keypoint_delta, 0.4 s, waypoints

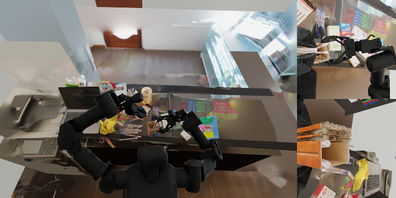R 76 1121 503, -83 52 -20, -22 2 97, 72. L -6 902 500, 62 78 8, 9 3 -100, 10. Camera 1206, 1 82 57, 100 -2 0

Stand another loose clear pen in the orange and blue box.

R500500500498500507502500492 L509546493566412531563413516
